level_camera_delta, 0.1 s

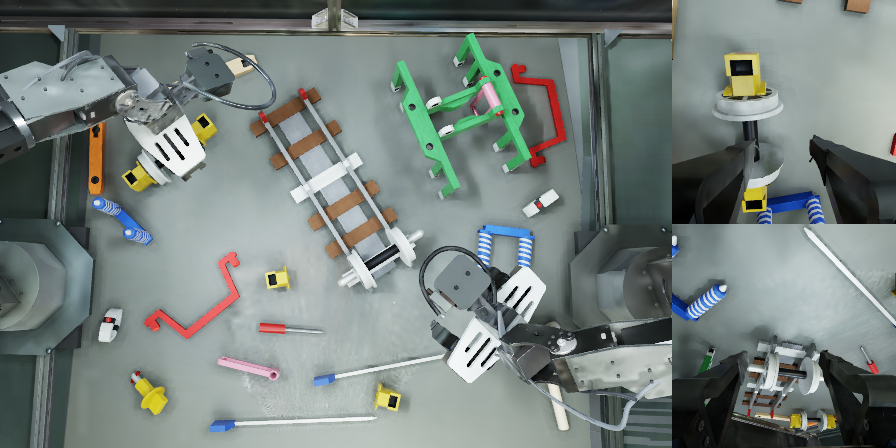R 169 737 -18, -32 91 26, -66 -2 -75, 67. L -217 748 200, 6 100 -4, 62 -7 -78, 35. Camera 845, 1 99 13, 100 -1 0

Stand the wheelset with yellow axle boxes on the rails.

R500500500 L495503501501499501501
